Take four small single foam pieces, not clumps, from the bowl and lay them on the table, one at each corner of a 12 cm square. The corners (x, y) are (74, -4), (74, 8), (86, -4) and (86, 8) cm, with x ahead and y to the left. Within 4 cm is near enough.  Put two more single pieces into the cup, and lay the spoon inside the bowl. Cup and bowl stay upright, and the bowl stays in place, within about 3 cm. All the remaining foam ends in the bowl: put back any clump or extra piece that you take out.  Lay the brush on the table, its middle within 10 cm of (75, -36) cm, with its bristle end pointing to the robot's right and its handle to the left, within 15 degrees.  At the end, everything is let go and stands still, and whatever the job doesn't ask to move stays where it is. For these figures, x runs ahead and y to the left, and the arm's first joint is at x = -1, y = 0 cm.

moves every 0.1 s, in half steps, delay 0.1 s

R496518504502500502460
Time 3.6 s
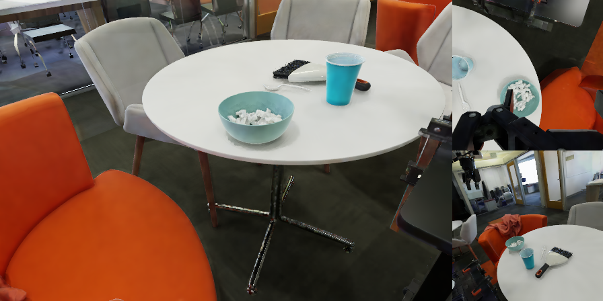C535 R547457373512598487452495413088e644393325

R491538509502500502460
R478588520503502506460
R467628529507502509460
R461664537509502511460
R458682538509502511469
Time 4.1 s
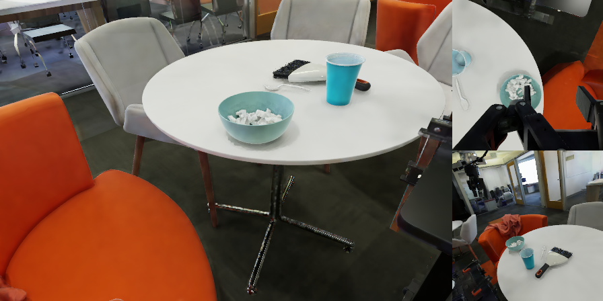C535 R542472377508599489451495413043e641392327

R460688541509502511479
R460688543511500511490
R458686544511500511500
R458684546513500511500
R457684548513500509500
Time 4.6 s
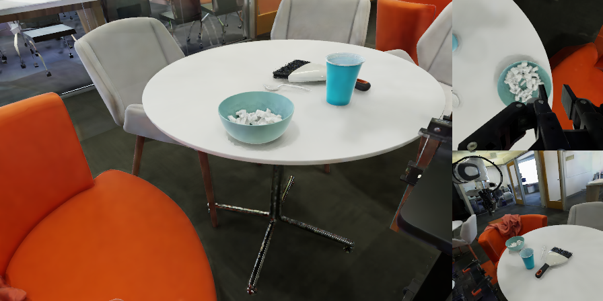C535 R533508383499600494449495414023e629393335

R455684550513500509500
R453686550511500509500
R449688550511502511500
R454674544509502511500
R458660540509502509500
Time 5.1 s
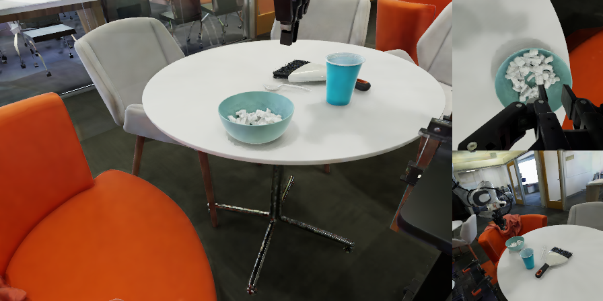C535 R526542391492600501449497414023e609399349

R469632531505502507500
R478608524
R484580517
R489558511502502500500
R489532509
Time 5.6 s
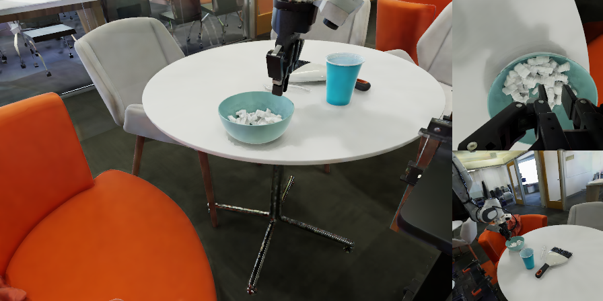C535 R525564393490599502449497414023e594409359

R487514509
R487502509
R489498511
R491498509
R493498509
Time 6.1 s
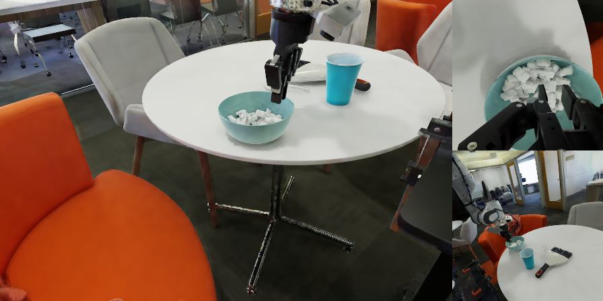C535 R524565393490599502448497414023e591411361

R493498507
R496500504
hold
hold
hold
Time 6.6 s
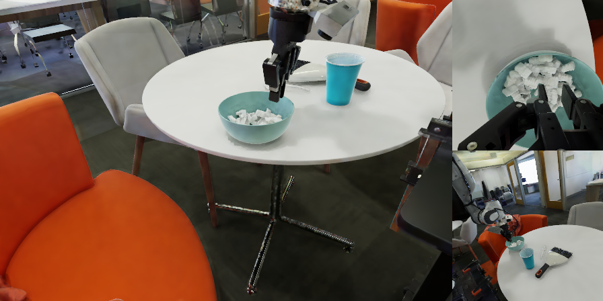C535 R524565394490599503448498415023e591411361

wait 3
R502512500
R502524498500500502500
R504536496
R507546495500500504500
R509550495
R509550495500500504500
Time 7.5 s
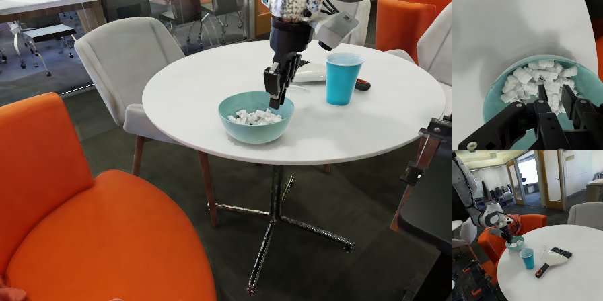C535 R524571393488599504448497415023e588414363

R509544495
R508538497500500504500
R506530499
R506524501500500504500
R504518502
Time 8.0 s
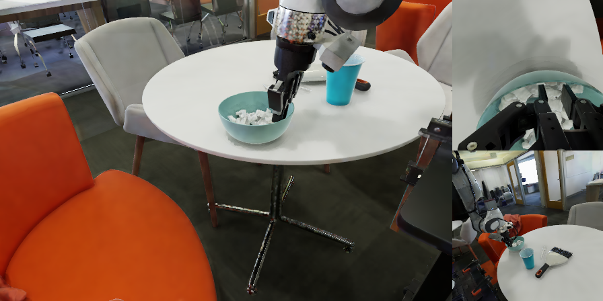C535 R525578392486599504448496415023e584419365

R504514502
R504508504
R504504504
R502500504
R502500504
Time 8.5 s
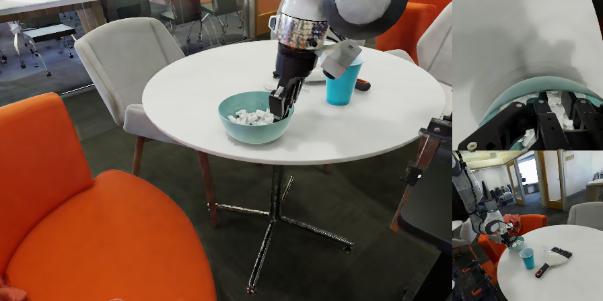C535 R526580392486599504447496415023e583421366

R502500504
R502500504
R502500504
hold
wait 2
R498500496
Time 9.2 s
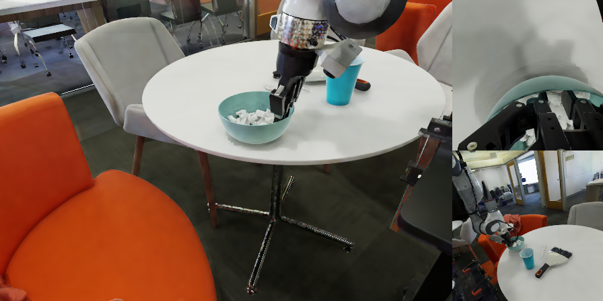C535 R526580393486599504447496415023e583421367

hold
hold
hold
hold
R500500500500502500477
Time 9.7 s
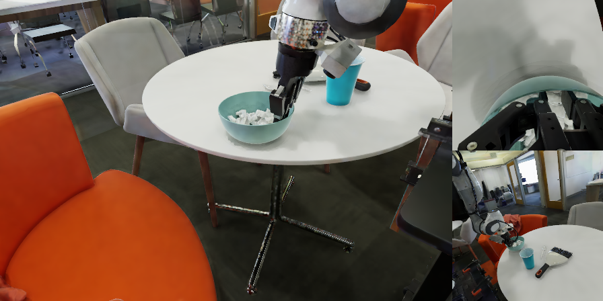C535 R526580392485599503448495415023e583421367

R500500500500502500477
R500500500500502500481
R500500500500502500491
R500500500500502500493
R500500500500502500493
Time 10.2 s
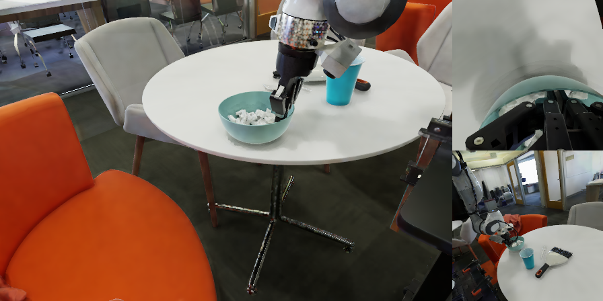C535 R526580392485599503448495415007e583421367

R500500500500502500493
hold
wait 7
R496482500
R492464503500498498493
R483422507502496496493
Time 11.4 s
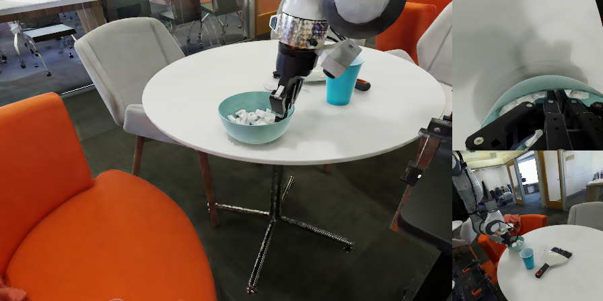C535 R525580393485599504447495415007e584419366

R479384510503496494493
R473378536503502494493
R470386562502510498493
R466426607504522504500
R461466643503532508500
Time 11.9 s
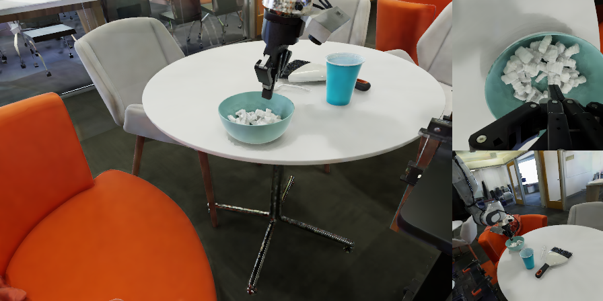C535 R517563401483598507445496417000e589414363

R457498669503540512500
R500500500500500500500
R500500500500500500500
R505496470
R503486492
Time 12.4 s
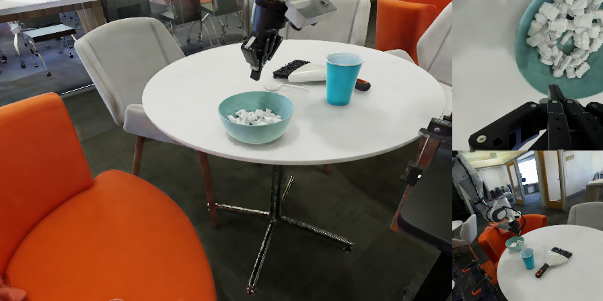C535 R513562412480597510437495423000e590415366

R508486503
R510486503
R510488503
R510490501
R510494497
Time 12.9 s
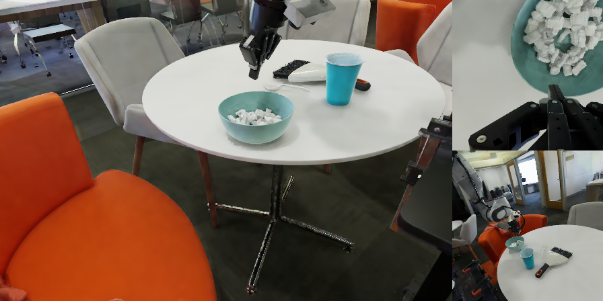C535 R513560413479597511436495423000e590414365

R508498497
R506500497
hold
hold
hold
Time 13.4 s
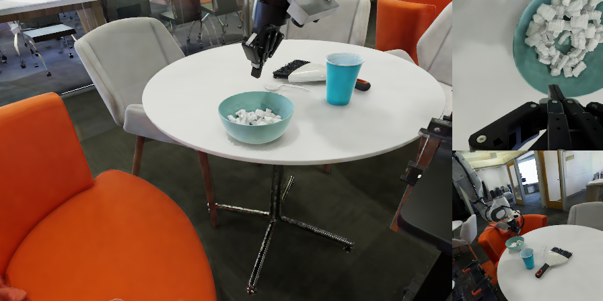C535 R514560413479597511436495423000e591414365

hold
R510506483498502496523
R521510464495504493523
R541518427491506487519
R553522398489508483509
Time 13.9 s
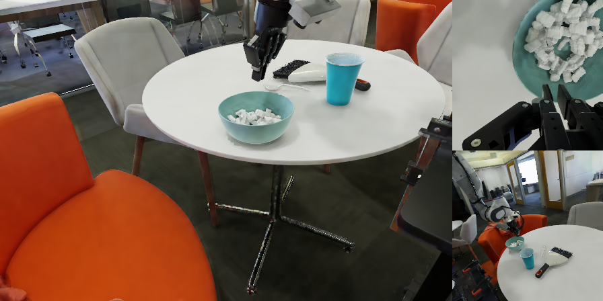C535 R516561410482598509436495423018e591413364

R549516404491508485500
R539510421493508487500
R524502456497506494500
R514496481
R506496497
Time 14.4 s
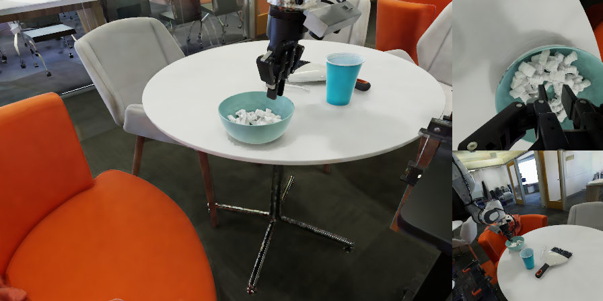C535 R524565395490599504433496426023e590411359

R502496500
hold
R498498498
R498498498
R498498496
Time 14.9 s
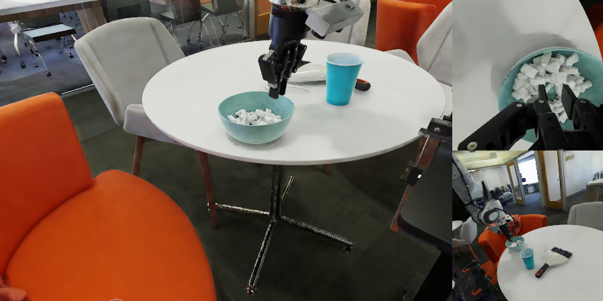C535 R524564396490599505432497426023e591410358

hold
hold
hold
hold
hold
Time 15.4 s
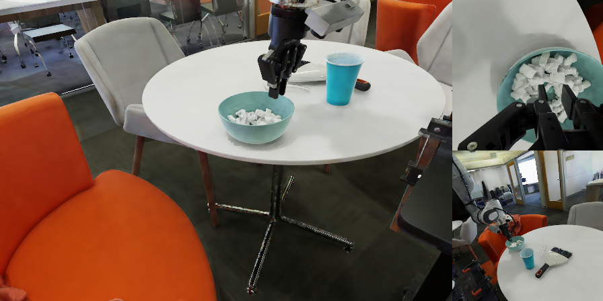C535 R524564395490599505432497427023e590410358

hold
R494502497500508498500
R489504493502518496500
R474508482503544492500
R457514470505566490500
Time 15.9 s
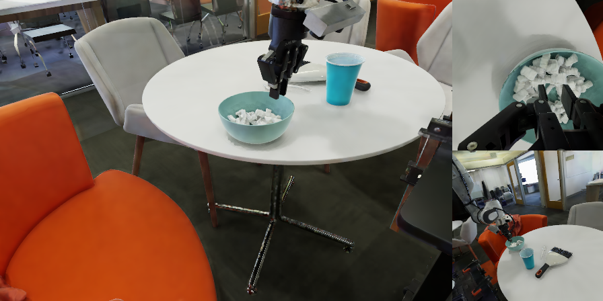C535 R525564395492600506427498431023e589410356

R447516467505574490500
R443524469507574491500
R453528486505558490500
R464530501505542492500
R476528516505526494500
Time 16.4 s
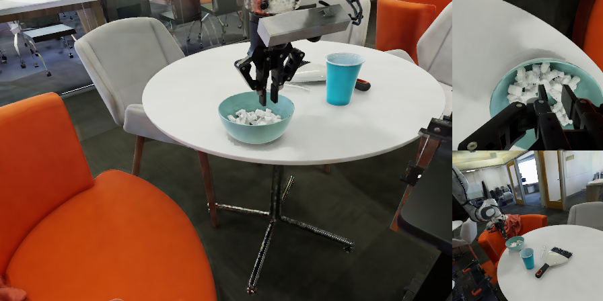C535 R518564386501600508406503466023e583412344

R484526523504514496500
R488522521504506498500
R488520517
R489518513
R489518511
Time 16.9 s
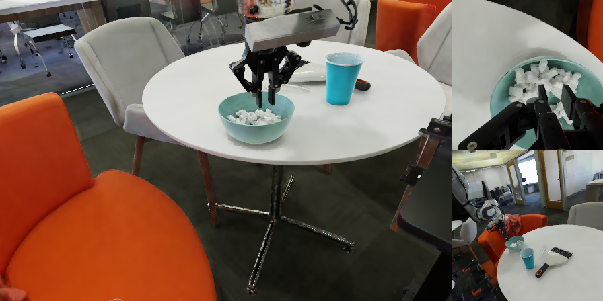C535 R517565387503600509404505474023e581413342

R489518509
R491514507
R493508505
R496502504
hold
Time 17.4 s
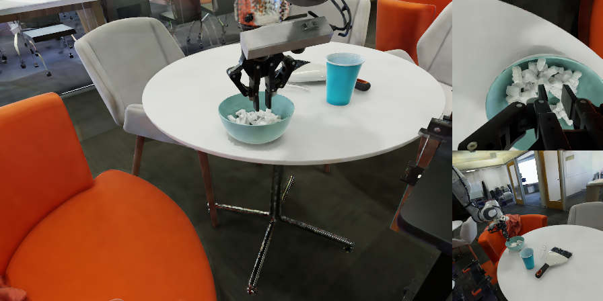C535 R516567388504599510403506475023e578416342

R500496500
R502496498
R502496498
R502496498
R502496498
R502496498
R502496498
R504496498
R504498498
R504498498
R504498498
R504496498
R502496498
R502496498
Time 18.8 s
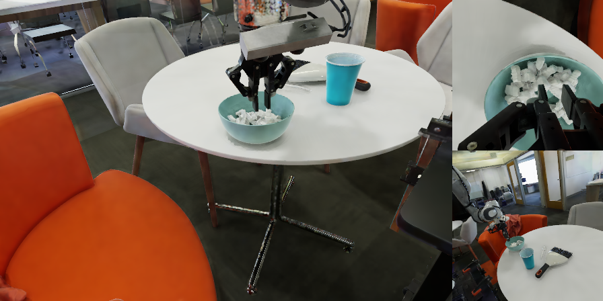C535 R516567388503599510403506475023e578416342

hold
hold
hold
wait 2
R502514500500500498494
R504524498502498498494
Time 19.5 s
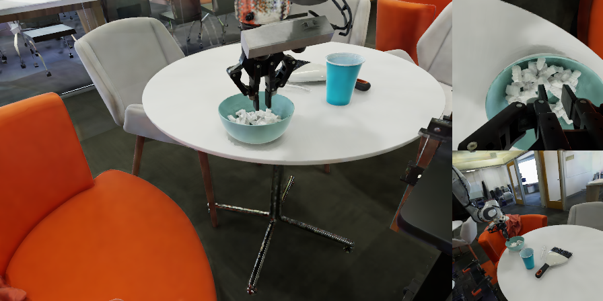C535 R516567388503599510404506474021e579416342

R506540497
R506552497504496498500
R506560497504494498500
R504564496506494499500
R502560498504494498500
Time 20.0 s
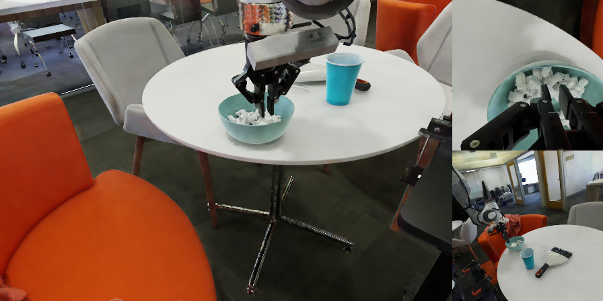C535 R518571387503599512404507472017e577417342

R502554500504496498500
R500546502
R498542502504496500500
R496536502
R494532501
